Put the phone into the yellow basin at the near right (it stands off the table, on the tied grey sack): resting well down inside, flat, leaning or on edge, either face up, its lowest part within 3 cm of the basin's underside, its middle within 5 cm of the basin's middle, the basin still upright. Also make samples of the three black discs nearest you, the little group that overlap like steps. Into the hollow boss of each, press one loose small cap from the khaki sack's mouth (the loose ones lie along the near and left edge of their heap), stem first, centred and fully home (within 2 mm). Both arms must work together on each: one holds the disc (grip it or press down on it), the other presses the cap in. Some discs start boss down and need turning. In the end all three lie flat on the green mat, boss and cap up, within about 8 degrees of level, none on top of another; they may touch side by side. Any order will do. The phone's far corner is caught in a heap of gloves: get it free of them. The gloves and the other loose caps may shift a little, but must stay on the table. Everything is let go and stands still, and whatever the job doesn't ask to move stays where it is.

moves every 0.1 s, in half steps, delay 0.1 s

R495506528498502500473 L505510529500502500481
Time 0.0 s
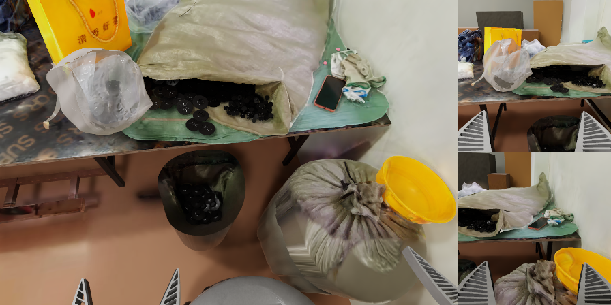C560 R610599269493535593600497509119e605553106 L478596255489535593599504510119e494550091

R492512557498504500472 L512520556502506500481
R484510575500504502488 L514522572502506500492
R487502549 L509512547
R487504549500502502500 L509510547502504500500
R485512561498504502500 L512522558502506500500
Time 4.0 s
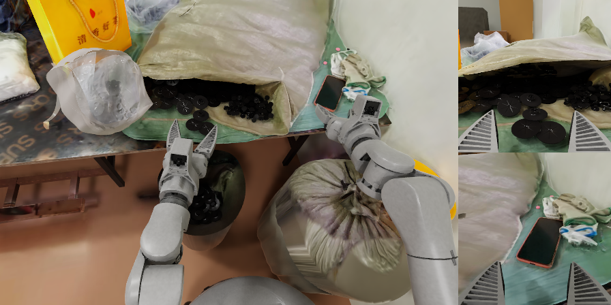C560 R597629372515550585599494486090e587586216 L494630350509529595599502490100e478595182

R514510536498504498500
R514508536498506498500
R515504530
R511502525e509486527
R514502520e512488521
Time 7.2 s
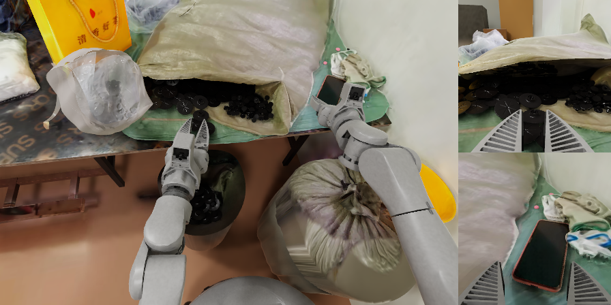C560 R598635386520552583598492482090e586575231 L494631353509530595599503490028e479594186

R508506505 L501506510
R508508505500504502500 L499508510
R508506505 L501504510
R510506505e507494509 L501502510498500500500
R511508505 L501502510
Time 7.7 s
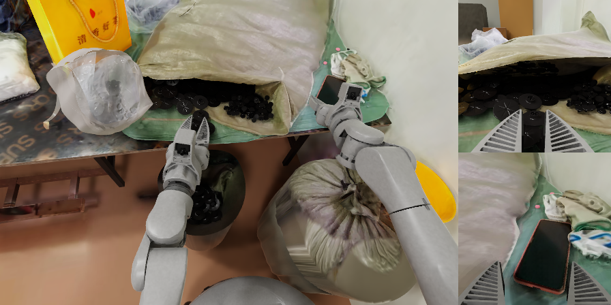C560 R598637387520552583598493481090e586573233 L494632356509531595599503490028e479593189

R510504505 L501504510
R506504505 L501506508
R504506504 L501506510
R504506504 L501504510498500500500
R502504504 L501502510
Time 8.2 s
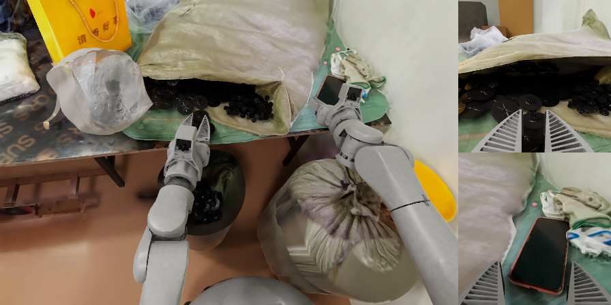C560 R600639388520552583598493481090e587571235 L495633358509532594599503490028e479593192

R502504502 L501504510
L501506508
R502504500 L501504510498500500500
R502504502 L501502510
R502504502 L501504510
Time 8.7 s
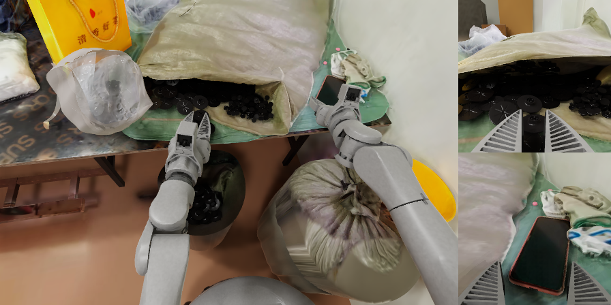C560 R600639389520552583598493481090e587571236 L495633361509533594599503490028e479592195

R502502500 L501506510
R502504500 L501502510498500500500
R502504500 L501500510
R502504500 L501504510
R502502500 L501508508
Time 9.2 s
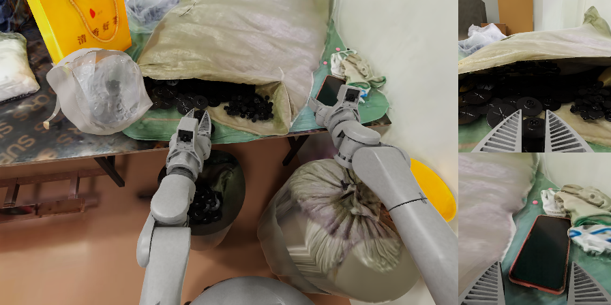C560 R600640389520552583598493481090e587570236 L495634363509534594599502490028e479590198

R502504500 L501504510498500502500
R502504500 L501502510
R502506498 L501504510
R500500500 L500500500
L500500500
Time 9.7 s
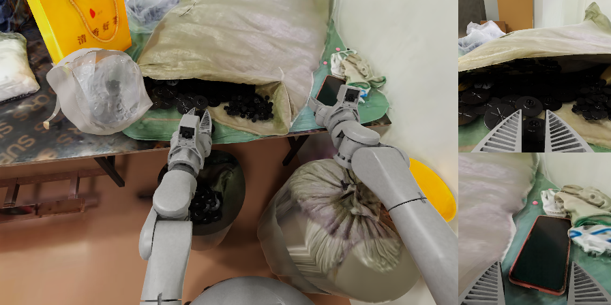C560 R600640389520552583598493480091e587570237 L495635366509535593599503490028e479589201

L500504498
R500504498 L498508498
R500504498
hold
hold
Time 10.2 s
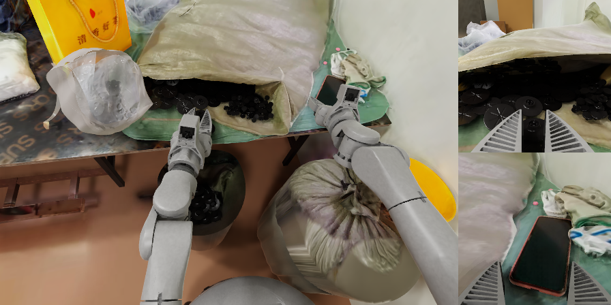C560 R599640390520552583598493481091e587569237 L495635365509535593599503490028e479589201

hold
R502500498500500500469 L501506508
R502500500500500500469 L502512516
R502500500500500500485 L502512518
R502500500500500500485 L502508516
R502500500500500500485 L501508512
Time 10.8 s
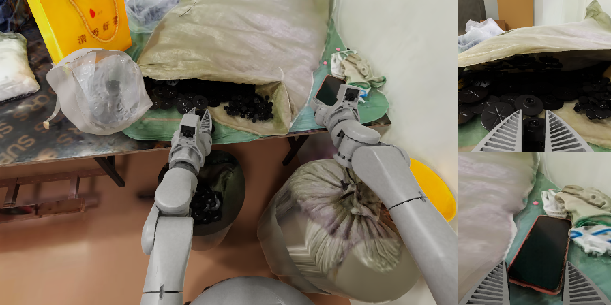C560 R599640389520552583598493481076e587570236 L495638368509535593599503490028e479588204

L501510508
R492498479 L502506504502500498481
R480498458 L502500502502500498481
R472502445 L502498500500500500492
R468506444 L502498500500500500493
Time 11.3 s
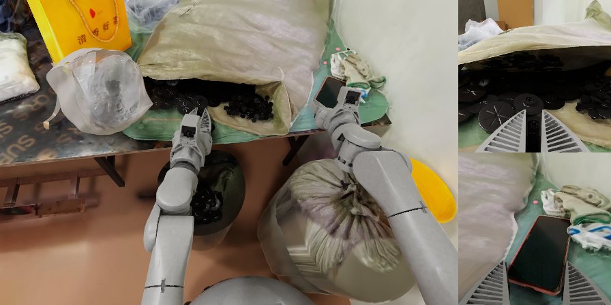C560 R598639385520552583598493480076e586575231 L496639369509534594599503490017e480587206

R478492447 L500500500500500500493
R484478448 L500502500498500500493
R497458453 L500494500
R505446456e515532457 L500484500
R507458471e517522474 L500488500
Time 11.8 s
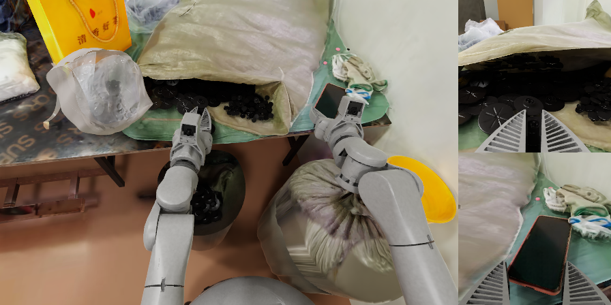C560 R594634373520552583598493480076e585584219 L496638370509534594599503490017e480587206

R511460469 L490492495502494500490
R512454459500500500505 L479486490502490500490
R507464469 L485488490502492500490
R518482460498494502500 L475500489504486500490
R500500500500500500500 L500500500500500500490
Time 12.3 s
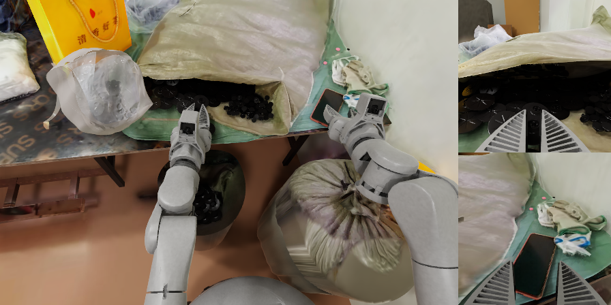C560 R597623365520551583598493481059e588588213 L492634369503532595600503496017e481588204

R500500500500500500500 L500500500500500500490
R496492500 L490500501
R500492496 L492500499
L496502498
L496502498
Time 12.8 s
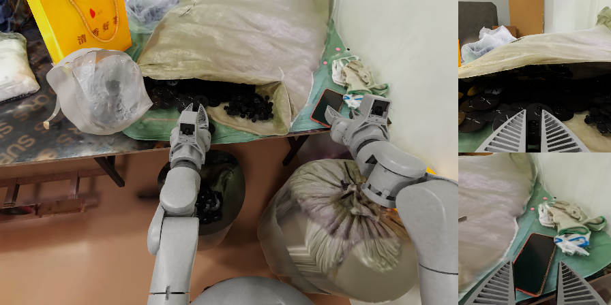C560 R597622364519551584598493482059e589589212 L492634369502532595600503497017e481589203

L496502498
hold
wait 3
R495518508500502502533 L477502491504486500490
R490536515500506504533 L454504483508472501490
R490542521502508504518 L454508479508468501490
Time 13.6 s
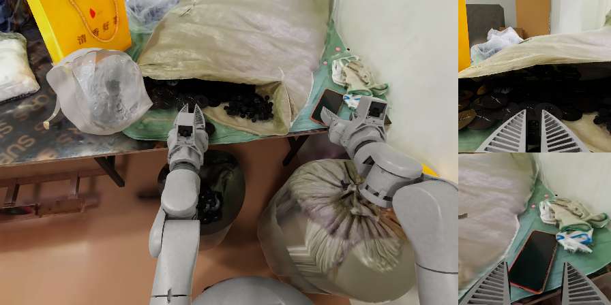C560 R596625365519552583598494482081e588588212 L487633368494530595600504505017e483589202

R493538523504508504500 L454512477508468499490
R498538522504508504500 L454510477508468499490
R500538522502508502500 L454510477508468499490
R506520515502506500500 L466512484508474501490
R513500509 L475512491506482501490
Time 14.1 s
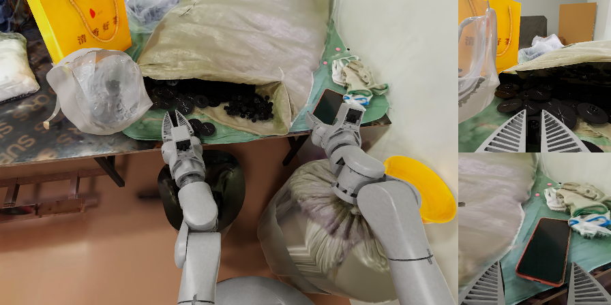C560 R591637369520553583597498478091e585586215 L473636362467523591594504533017e490590202

R515492506e513502505 L490516499502492498490
R515494506e515502506 L498518502
R503492506 L502516502e487484527
R492496503 L500512502e487484527
R494496501 L492508501500498502514
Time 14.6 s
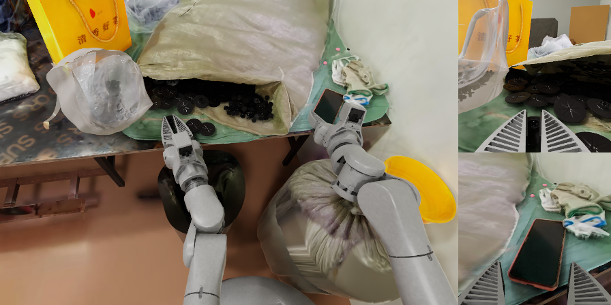C560 R594637370522552582597498476091e586586216 L472639361462521590592502539017e490588207

L494508499500498500514
L502506500500500500512
L504502502
L504502502
L504502500
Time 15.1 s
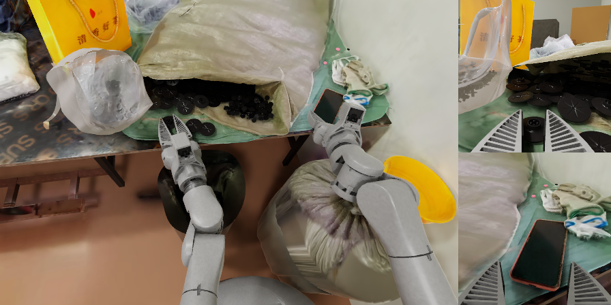C560 R594636370522552583597497476091e586586216 L470640361461520590592503540029e489586209

L502494500
Re512504503 L502486500
Re514504504 L500486500
R506500501 L500494498
L500496498
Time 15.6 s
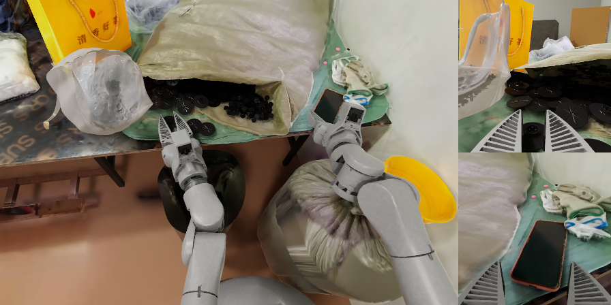C560 R594636370522552583597497476091e588586216 L471638362461520590592502539029e489587207

L500494498
L498490498
L498490498
L498492498
Le488500499
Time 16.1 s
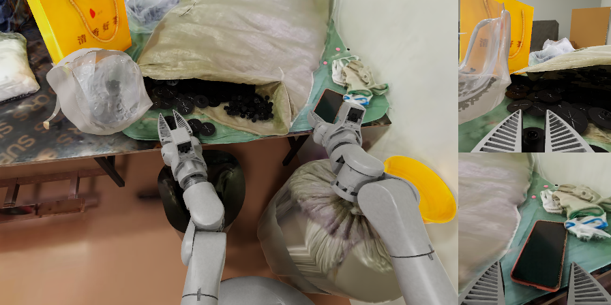C560 R594636370522552583597497476091e588586216 L471635361461521590592502539029e489588206

Le488498501
L492500499
L496498500
hold
hold
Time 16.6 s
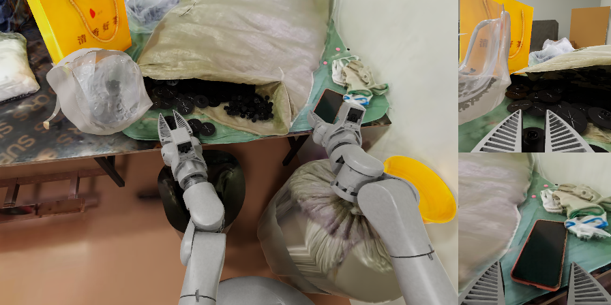C560 R593636370522552583597497476091e588586216 L471635361461521590592503539029e488588205

hold
hold
R502504504
R501506506498500498500
R501506508
R501502506
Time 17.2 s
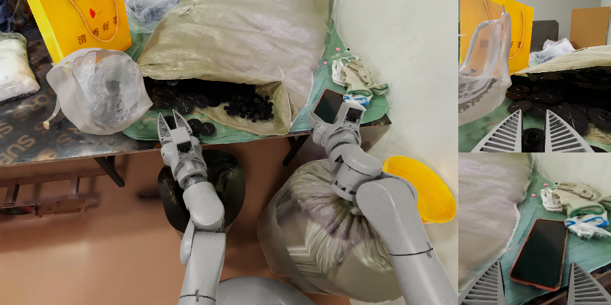C560 R594637370522552582597497476091e588586217 L471635361461521590592503539029e488588205

R501504506
R503506508500500496500
R503506508
R505506509
R505506509
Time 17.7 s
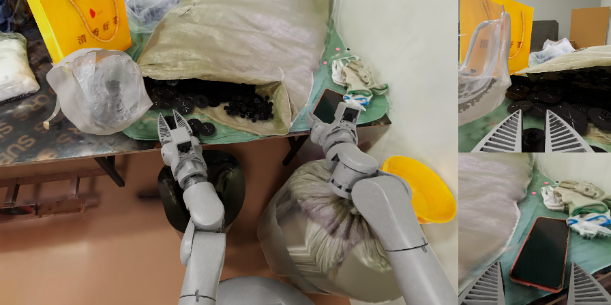C560 R594639372523552582597496476091e588585218 L471635361461521590592503539029e488588205

R503504506
R502502504
R502504504
R502504502
R502504502
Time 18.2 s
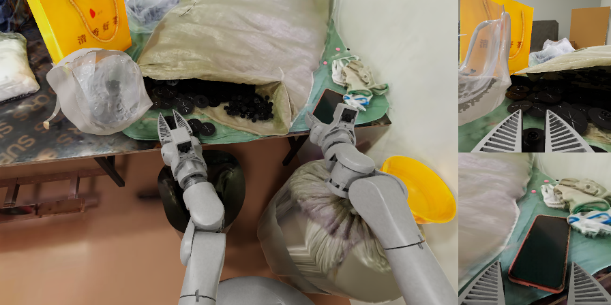C560 R594641373523552582597495476091e588584219 L471635361461521590592503539029e488588205

R502504502
R502506500
R500500500
hold
hold
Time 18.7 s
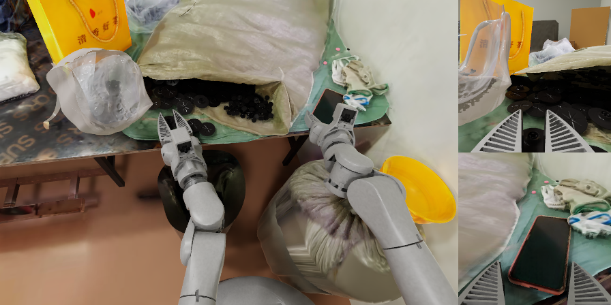C560 R594641373523552582597496476091e588584220 L471635361461521590592503539029e487589204

hold
R500500500500500500469 L513500491500516500535
R500500500500500500469 L528500483500532500535
R500502500500500500484 L527506473498538502520
R502502500500500500484 L527508471498538502500
R502500500500500500484 L525504473498538502500
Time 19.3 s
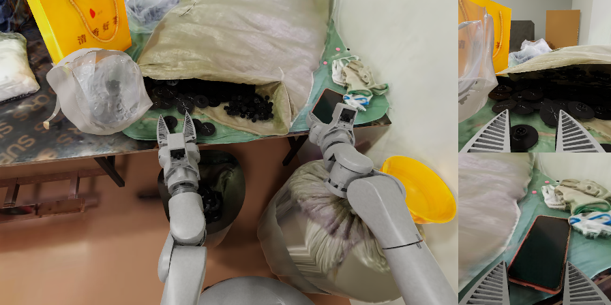C560 R594641373523552582597495476076e588584219 L478634359481521596598502518063e480592195

L523504472500538502500
R496500485 L521502474500538502500
R487498472 L521498474500538500500
R486492464 L523494476502538500500
R484486464 L522496478502538502500
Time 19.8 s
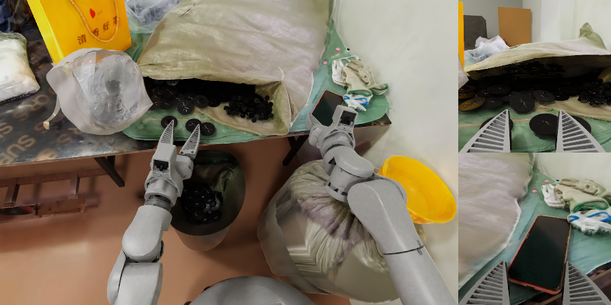C560 R593641370523552582597496476076e587586217 L487635352516522596599502483063e468590188

R494468465 L507496491502522502500
R502452466 L494492501502506502500
R510440467 L498494502
R512440467 L500494502
R527450459500498502490 L502494502
